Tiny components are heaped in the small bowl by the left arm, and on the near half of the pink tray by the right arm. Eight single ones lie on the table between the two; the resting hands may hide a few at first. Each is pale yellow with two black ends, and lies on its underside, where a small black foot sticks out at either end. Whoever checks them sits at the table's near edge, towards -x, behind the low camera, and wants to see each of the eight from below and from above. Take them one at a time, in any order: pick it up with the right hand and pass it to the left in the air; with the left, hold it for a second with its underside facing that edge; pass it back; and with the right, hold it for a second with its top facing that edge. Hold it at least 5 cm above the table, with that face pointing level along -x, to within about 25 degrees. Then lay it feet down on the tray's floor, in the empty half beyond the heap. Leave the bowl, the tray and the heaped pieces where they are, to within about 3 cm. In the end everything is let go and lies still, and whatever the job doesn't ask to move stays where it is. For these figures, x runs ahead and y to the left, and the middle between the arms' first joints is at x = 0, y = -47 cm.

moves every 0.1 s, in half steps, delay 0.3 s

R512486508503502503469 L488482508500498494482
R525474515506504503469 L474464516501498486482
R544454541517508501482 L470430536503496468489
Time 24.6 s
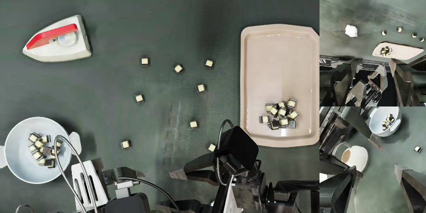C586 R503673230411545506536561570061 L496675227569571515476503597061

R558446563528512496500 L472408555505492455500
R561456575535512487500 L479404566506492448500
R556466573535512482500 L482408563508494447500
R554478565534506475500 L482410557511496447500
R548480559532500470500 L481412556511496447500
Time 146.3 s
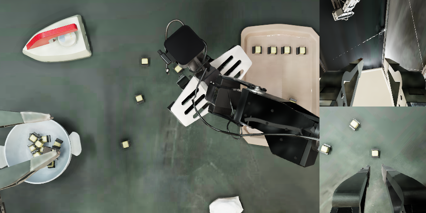C586 R514703278470589534572498569023 L472623249593467518480499598042

R479530527
R483518526
R488502522503502506500
R489494518
R492490515
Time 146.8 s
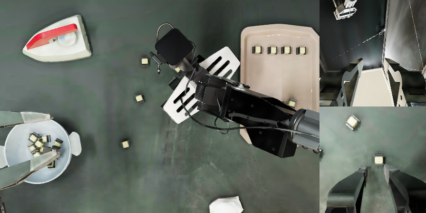C586 R512714279471590533571497570029 L472623249593467518480499598042

R494490514
R494490514
R494490514
R495492513
R497494508
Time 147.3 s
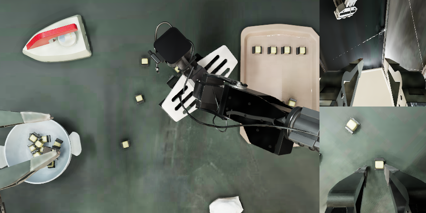C586 R511715280470589534571498570029 L472623249593467518480499598042

R497496503
hold
hold
hold
hold
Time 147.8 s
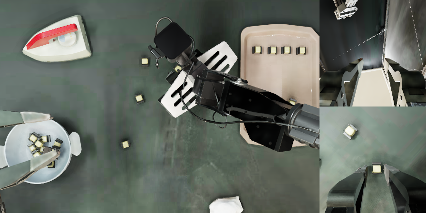C586 R510714282469589534572498569029 L472623249593467518480499598042

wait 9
R500500500500500500470
R500500500500500500470
R501502499500500500484
R500500500500500500488
R500500500500500500488
R500500500500500500488
R500478500
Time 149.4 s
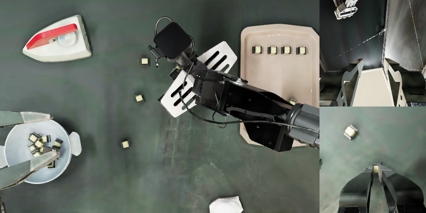C586 R510714282469589534572498569012 L472623249593467518480499598042

R500454500
R503412486490512495490
R504376472481524491490
R506362451470536485490
R508364435463544483490
R508358438465542483490
R509350445470536485490
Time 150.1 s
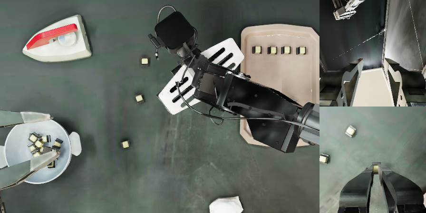C586 R512701280478593530579499561012 L472623249593467518480499598042

R509348456475528488490 L517520504493500498500
R509350459478524491490 L534538507486500497500
R507376466482520492490 L560570510473502495500
R505400471483516491490 L577592510463502493500
R504432478488510492490 L586600514459502491500
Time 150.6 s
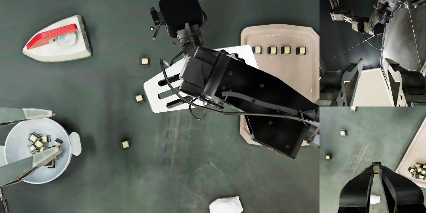C586 R515670269496599510594500535012 L473625251592467520479502598042

R502450482490508495490 L588598516461500490500
R500476489494504497490 L595588521462500489500
R499492493 L601582521464500490500
R499498496 L598550521473502492500
R499500496 L594520522483502494500
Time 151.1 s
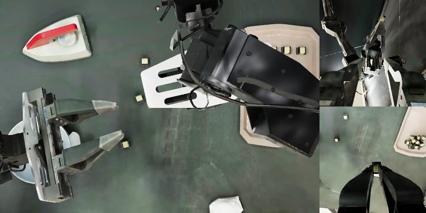C586 R516652264501600500597499524012 L490646255591470530480531593042

R499502496 L574494519493502495500
R499502496 L558482509
L545476505
L541476500
L534478499
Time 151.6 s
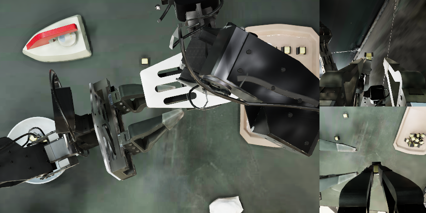C586 R516651264501600500597499523012 L509655262589472536480547586042

L528480496
L519480491
L510482488
L506486486
L505486485
